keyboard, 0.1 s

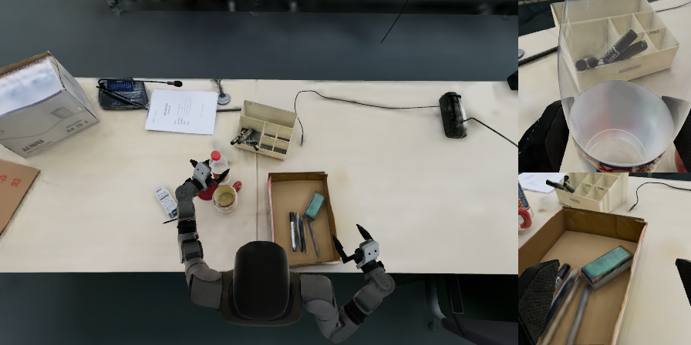R 292 882 129, -39 25 89, 92 5 39, 82. L -122 937 380, 64 23 73, 76 -1 -65, 64. Camera 1060, 2 94 35, 100 -2 0

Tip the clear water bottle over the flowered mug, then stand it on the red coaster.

L> r1 x40
